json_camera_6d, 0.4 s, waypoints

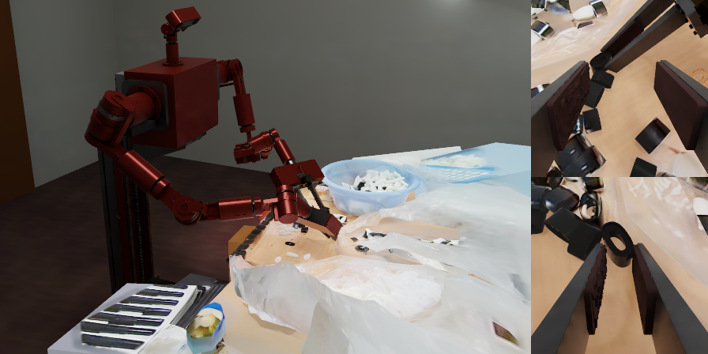R 206 181 1921, 51 46 73, 72 24 -65, 17. L 159 102 1956, 42 80 -42, -85 19 -50, 43. Camera 846, 0 -94 -34
{"right": {"position": [0.206, 0.181, 1.921], "rotation": [0.470, -0.857, 0.213, 0.724, 0.236, -0.649], "gripper": 0.017}, "left": {"position": [0.159, 0.102, 1.956], "rotation": [0.322, -0.567, -0.759, -0.847, 0.186, -0.498], "gripper": 0.043}}

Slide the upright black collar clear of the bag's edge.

{"right": {"position": [0.194, 0.180, 1.912], "rotation": [0.542, -0.829, 0.135, 0.602, 0.272, -0.751], "gripper": 0.002}, "left": {"position": [0.159, 0.102, 1.956], "rotation": [0.322, -0.567, -0.759, -0.847, 0.186, -0.498], "gripper": 0.041}}
